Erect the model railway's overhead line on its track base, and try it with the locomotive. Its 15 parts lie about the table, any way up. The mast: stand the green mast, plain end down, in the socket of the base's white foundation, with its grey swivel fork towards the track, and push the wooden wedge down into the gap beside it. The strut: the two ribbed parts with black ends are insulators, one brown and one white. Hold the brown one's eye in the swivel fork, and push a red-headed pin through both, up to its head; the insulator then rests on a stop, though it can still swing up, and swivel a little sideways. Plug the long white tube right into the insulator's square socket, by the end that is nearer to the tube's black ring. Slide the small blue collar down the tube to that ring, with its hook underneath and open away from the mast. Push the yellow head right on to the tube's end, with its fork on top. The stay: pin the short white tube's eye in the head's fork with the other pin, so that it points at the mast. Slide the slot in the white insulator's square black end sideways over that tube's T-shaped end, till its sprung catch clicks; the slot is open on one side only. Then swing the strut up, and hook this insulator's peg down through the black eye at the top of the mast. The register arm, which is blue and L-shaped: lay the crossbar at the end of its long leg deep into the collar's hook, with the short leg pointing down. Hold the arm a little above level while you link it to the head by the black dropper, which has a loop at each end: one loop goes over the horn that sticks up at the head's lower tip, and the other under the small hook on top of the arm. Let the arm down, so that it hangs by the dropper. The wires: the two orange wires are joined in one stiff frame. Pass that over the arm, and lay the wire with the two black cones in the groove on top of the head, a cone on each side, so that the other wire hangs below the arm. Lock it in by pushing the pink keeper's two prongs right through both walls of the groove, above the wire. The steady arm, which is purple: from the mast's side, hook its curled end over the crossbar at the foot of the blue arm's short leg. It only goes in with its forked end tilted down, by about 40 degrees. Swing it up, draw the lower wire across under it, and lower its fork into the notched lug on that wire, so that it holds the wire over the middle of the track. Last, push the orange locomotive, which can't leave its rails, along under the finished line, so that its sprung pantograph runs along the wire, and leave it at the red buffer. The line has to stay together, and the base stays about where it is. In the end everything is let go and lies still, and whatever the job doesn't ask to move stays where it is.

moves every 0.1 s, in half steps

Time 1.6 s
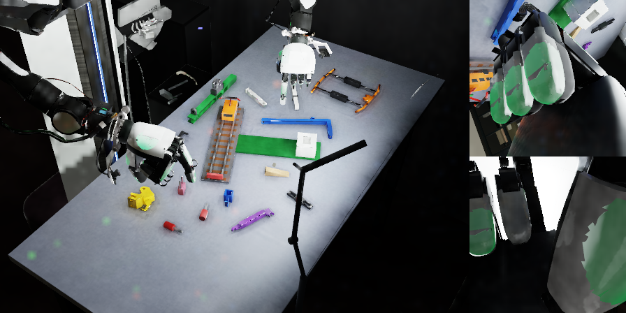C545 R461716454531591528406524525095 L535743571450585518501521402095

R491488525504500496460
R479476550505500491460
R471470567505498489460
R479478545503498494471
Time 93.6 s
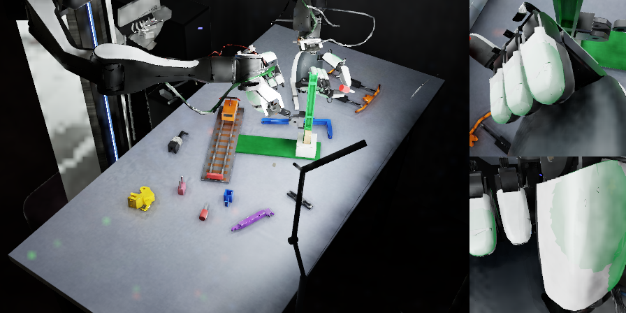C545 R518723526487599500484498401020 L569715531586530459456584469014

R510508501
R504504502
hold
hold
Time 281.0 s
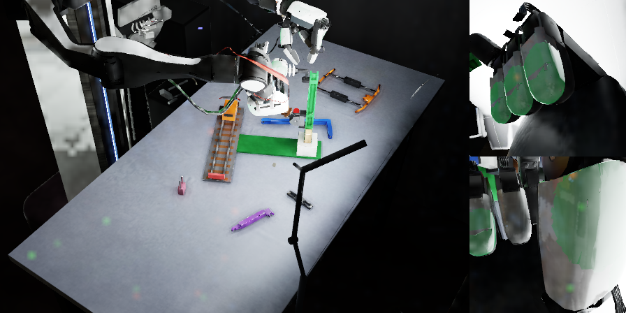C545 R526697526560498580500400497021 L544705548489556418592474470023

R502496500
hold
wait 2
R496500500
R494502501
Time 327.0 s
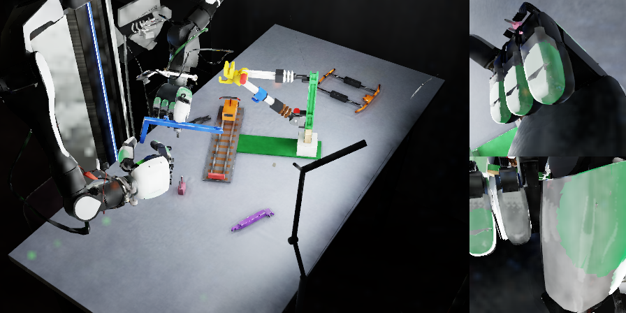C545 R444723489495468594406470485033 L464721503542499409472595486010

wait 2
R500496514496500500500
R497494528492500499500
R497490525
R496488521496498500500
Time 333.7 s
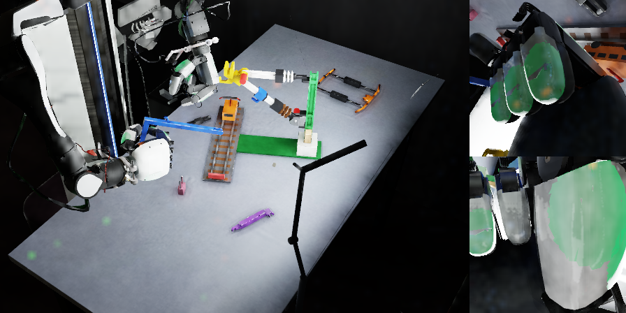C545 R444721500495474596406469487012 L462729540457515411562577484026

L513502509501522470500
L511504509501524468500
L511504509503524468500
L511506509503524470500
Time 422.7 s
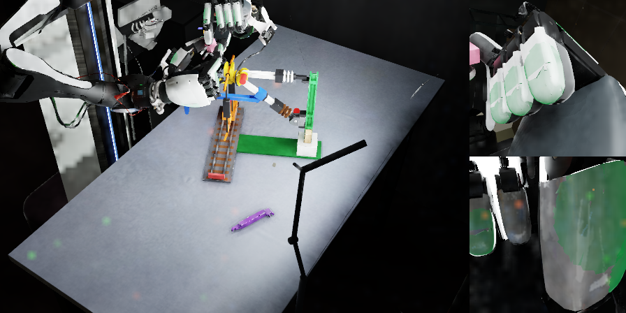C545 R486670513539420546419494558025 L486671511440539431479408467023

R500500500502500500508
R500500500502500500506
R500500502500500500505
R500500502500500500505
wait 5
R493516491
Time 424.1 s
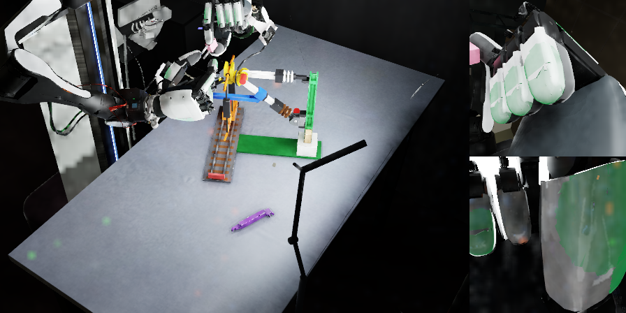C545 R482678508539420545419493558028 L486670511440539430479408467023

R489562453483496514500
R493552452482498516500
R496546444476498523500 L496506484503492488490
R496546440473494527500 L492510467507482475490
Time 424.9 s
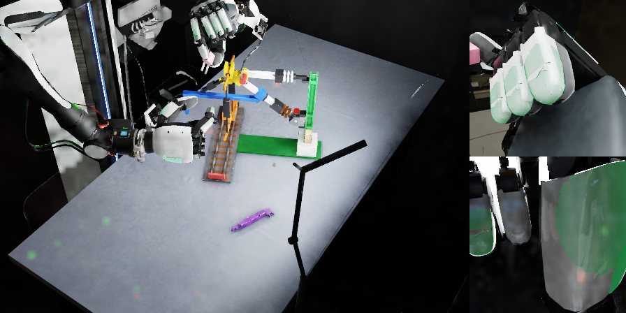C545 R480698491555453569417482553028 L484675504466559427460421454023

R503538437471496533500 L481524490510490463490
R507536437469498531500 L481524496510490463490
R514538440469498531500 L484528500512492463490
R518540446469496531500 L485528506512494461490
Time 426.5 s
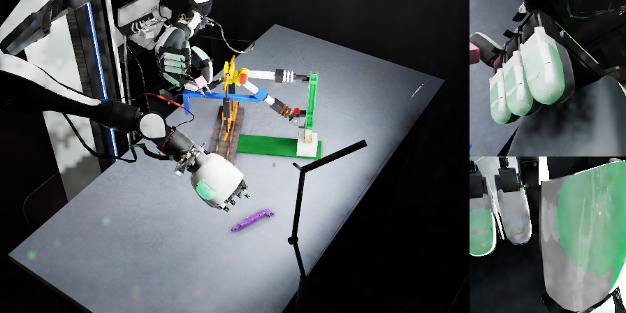C545 R496729459549561562436476573028 L479698514554565446425507434023

R516552478468508524500 L497526532506494459490
R514556480468508522500 L495522529502494460490
R515562486466506518500 L494508519494492462490
R515568490463504516500 L493494511486492459490
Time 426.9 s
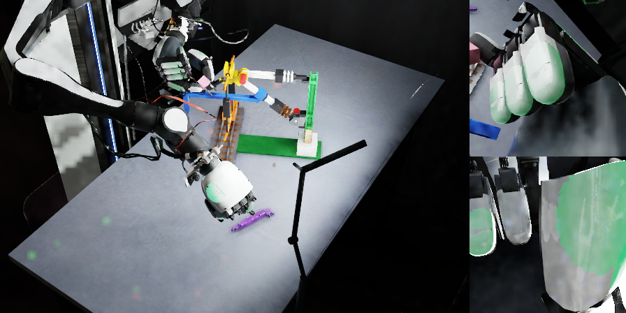C545 R499738453544579543443487581028 L480701519573548451435526428023

R518574502469502511500 L490486503482492466490
R521578512477500507500 L488486499481490476490
R518570514483498506500 L488488497482492486490
R511540511490498505500 L486486500479488488490
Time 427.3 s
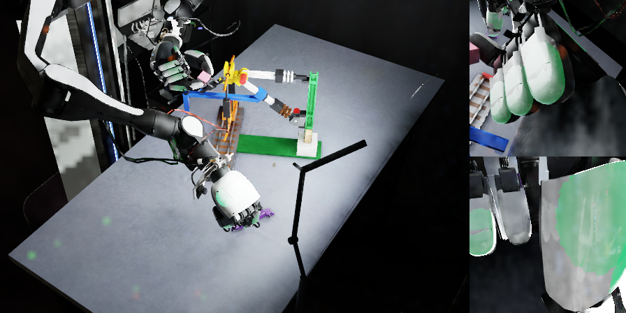C545 R501751454540587530443497582028 L481698520583529453446526420023

R507514505 L488482501472482487490
L489486509471478491490
R499498492 L487494513472476497490
R499498492 L486504522474474501490
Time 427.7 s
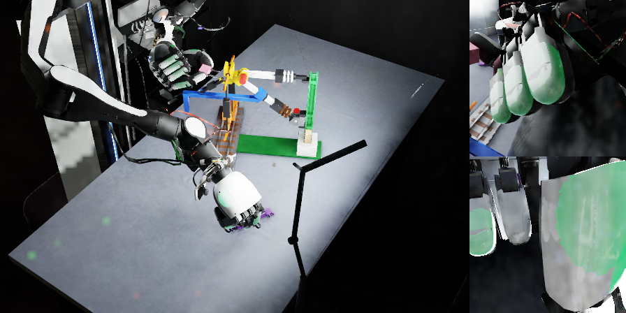C545 R502752455539587530443497582028 L481694523592514464462514409023

R500498496 L487508526476474503490
L484512518485482506490
L487510513488488505490
L493508513490490505490
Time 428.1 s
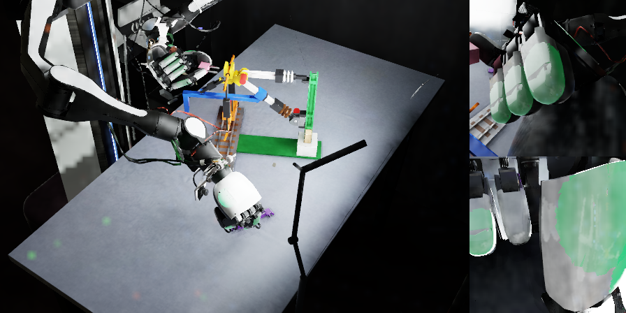C545 R502752455539587530443497582028 L481695527596512475474503403023

L500508514492490503490
L501508514494492503490
L501508514496492502490
L501506514496492500490
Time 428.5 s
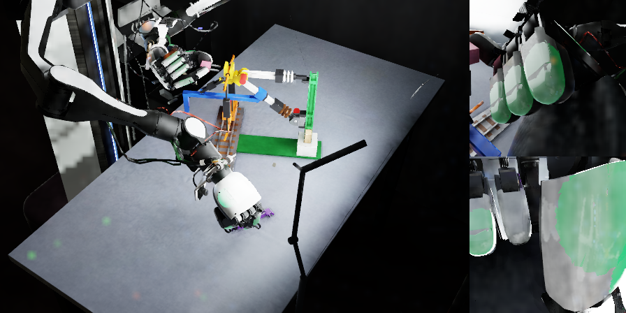C545 R502752455539587530443498582028 L481696530597512480480499402023

L501506512494492501490
L499504506
L498502502
hold
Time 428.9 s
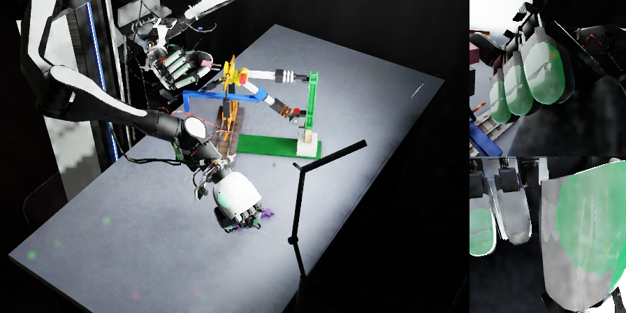C545 R502752455539587530443498582028 L482697531598512483483497402023

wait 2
L506500499504498500490
L512500499
L510500499
L506496499
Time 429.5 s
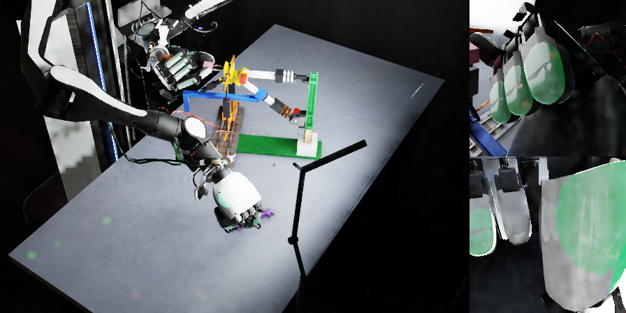C545 R502752455539587530443498582028 L483697531598513484484499401023

L502496500
L506498499
L512500499
L516500498
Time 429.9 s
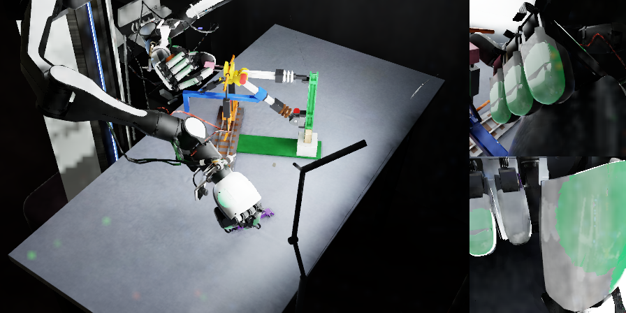C545 R502752454539587530443498582028 L484697531598514484484499401023

L516498496
L512496497
L510496501
L508498503
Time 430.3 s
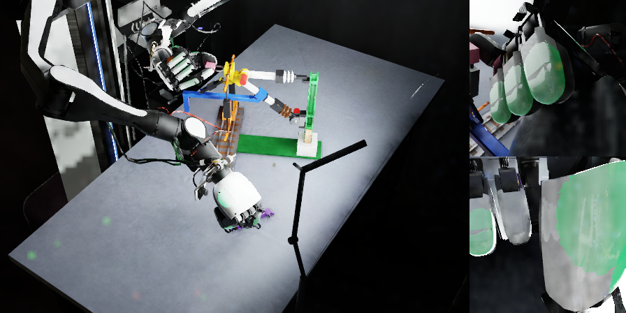C545 R502752454539587530443498582028 L484697530597513482482499402023

L508498503
L508498501
L508500501
L506500501
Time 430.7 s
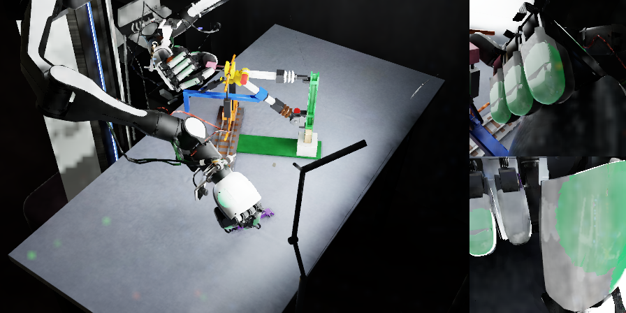C545 R502752454539587530443498582028 L485697530598513482482499402023

L504500502
L504500502
hold
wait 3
L494502503
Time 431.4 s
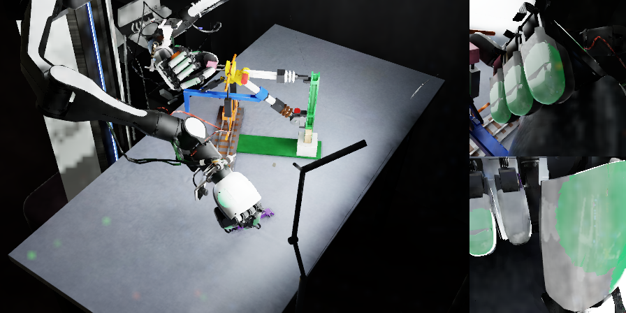C545 R502752454539587530443498582029 L485697530598512483483499401023

L488500503
L484500502
L482498500
L484498498
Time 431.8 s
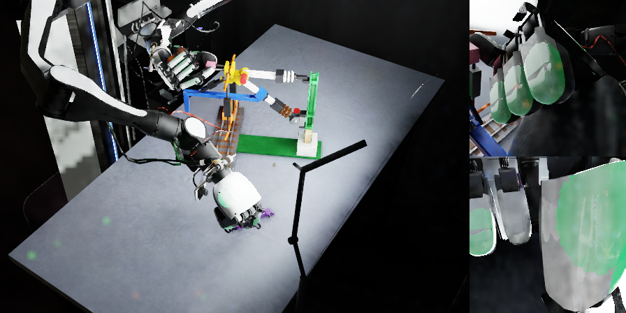C545 R502752454539587530443498582029 L484697531598513485485499401023

L488496497
L490496497
L488498497
L488498497
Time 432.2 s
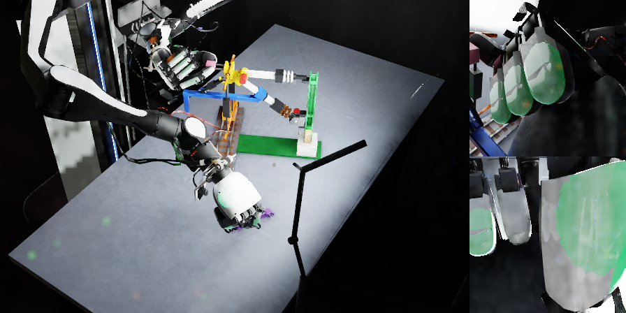C545 R502752454539587530443498582029 L484697531598512485485499401023

L492498497
L494498497
L496498498
hold
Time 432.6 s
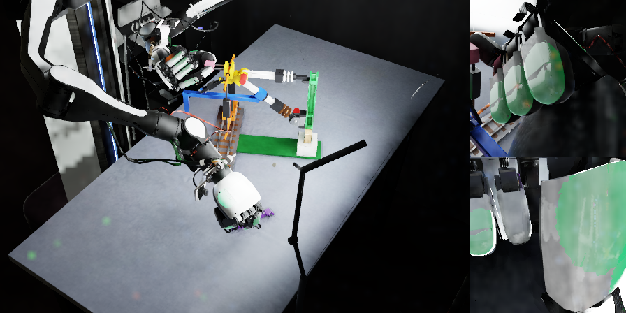C545 R502752454539587530443498582029 L484697531598512484484499401023

hold
hold
hold
hold
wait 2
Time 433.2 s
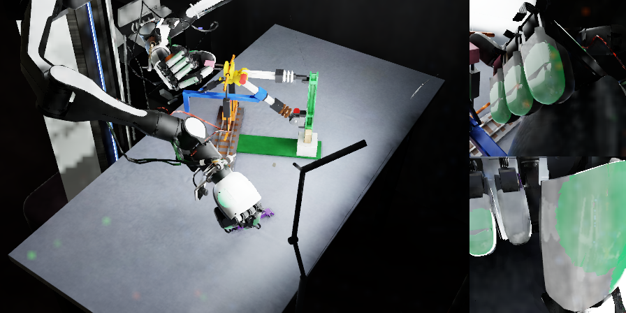C545 R502752454539587530443498582029 L484696531598512484484499401023

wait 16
L502500500
L504498500
L506498497
L508498499
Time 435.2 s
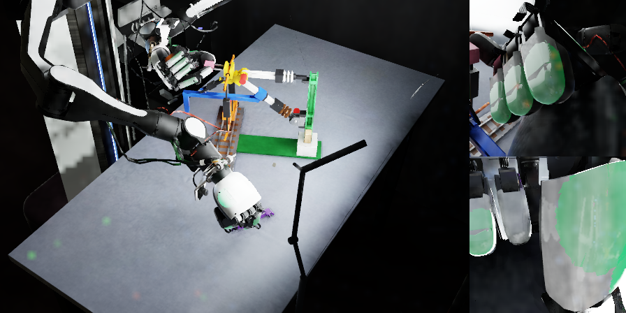C545 R502752454539587530443498582029 L484697530598513483483499401023

L510498499
L510498499
L510500499
L512500499
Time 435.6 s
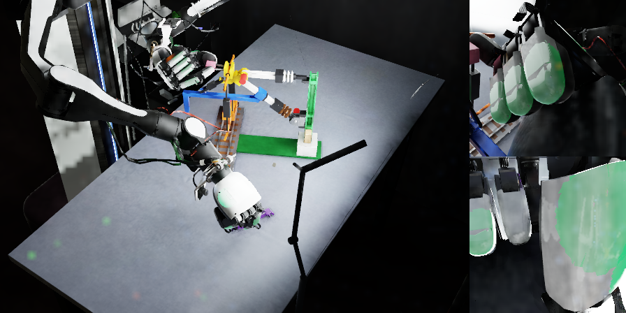C545 R502752454539587530443498582029 L485697530598513483483499401023

L510500501
L506498501
L504498500
hold
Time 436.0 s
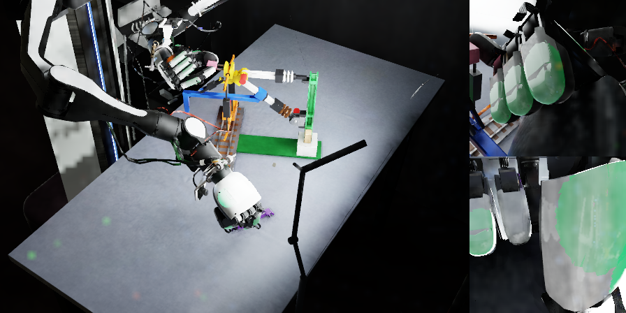C545 R502752454539587530443498582029 L485696530598513483483499401023

hold
hold
hold
L506500499
L508500499
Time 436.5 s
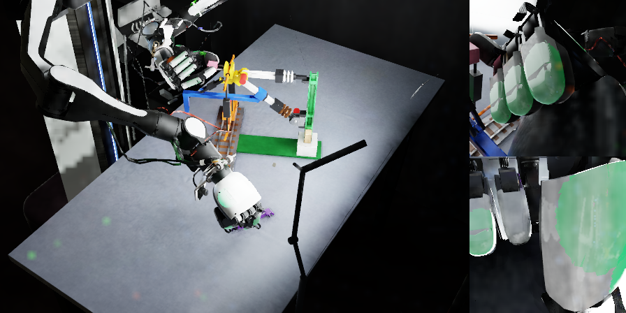C545 R502752454539587530443498582029 L486697530598513484484499401023

L512500501
L512500501
L512500501
L512500499
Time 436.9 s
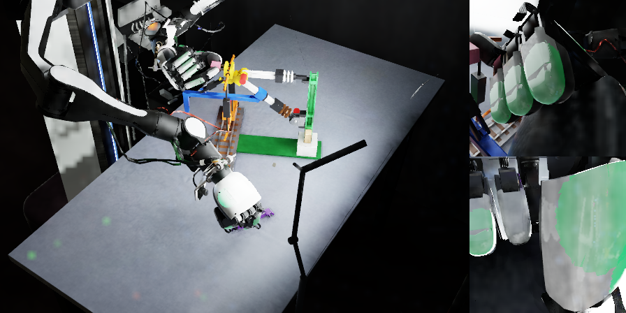C545 R502752454539587530443498582029 L488697530598513484484499401023

L508500499
hold
hold
hold
L504500500
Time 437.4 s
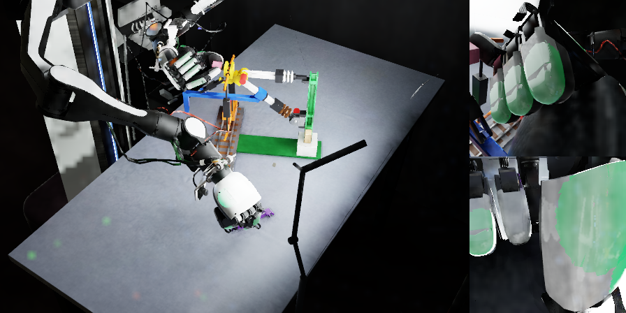C545 R502752454539587530443498582029 L488697530598513484484499401023

L508500499
L512500499
L512500501
L512500503
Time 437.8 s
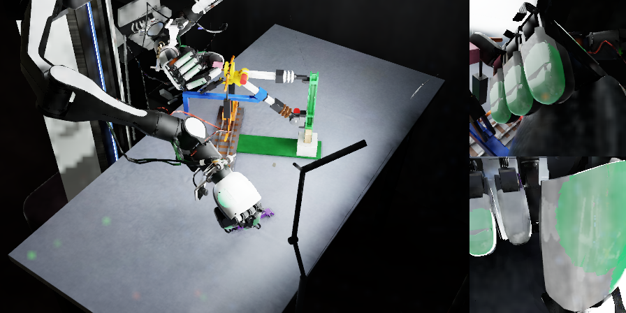C545 R502752454539587530443498582029 L489696529598513482482499402023

L510500503
L508502503
L506502503
L504502504
L504500504
